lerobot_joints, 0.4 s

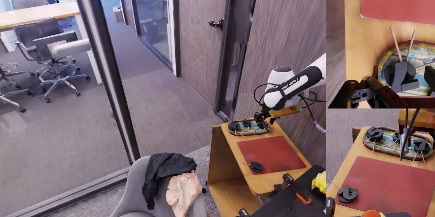R joints -57 55 21 -101 -38 149 7, 515 -353 29, -1 0 -100, 31 95 0, 71. Camera 64 439 839, 71 -31 -64, -47 -88 -10
{"j1.pos": -56.6, "j2.pos": 54.5, "j3.pos": 21.5, "j4.pos": -101.0, "j5.pos": -38.2, "j6.pos": 149.3, "j7.pos": 7.1, "grip.pos": 81}

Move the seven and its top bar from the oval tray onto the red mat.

{"j1.pos": -56.6, "j2.pos": 54.5, "j3.pos": 21.4, "j4.pos": -101.0, "j5.pos": -38.1, "j6.pos": 149.3, "j7.pos": 7.1, "grip.pos": 34}
